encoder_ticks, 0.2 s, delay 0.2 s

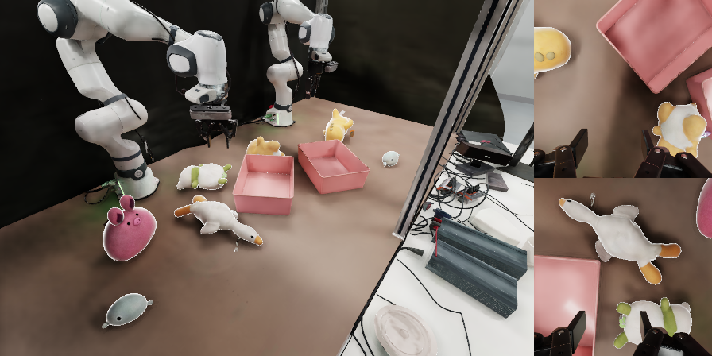R joints 5 -22 20 -137 8 113 68, 373 -329 296, -5 0 -100, -75 -66 4, 62. L joints -15 -26 -15 -138 -13 114 -36, 352 289 322, -2 -10 -99, 22 -97 10, 63. Camera 1042 -820 724, -54 61 -58, 75 66 0
2110,1795,2274,490,2140,3333,2822,62,1876,1757,1880,482,1901,3342,1642,63

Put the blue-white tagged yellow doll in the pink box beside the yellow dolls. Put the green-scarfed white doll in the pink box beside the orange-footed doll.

2120,1775,2330,426,2177,3391,2979,63,1845,1768,1821,450,1870,3407,1575,63
